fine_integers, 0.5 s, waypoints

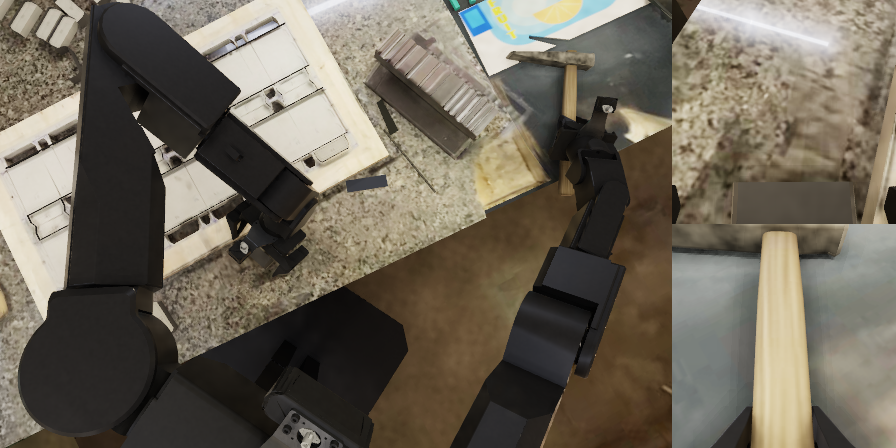R 720 -165 -8, 69 37 -62, 48 -88 1, 26. L 159 194 45, -67 10 -74, 15 99 0, 97. Camera 207 55 864, 9 6 -99, 56 -83 0
71992,-16455,-814,-25684,-6574,-12518,2614,15946,19382,4486,-1780,-23909,-632,9704

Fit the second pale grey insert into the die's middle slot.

71902,-16658,-1004,-25687,-6510,-12464,0,15714,16792,1569,-1607,-23978,-665,9744
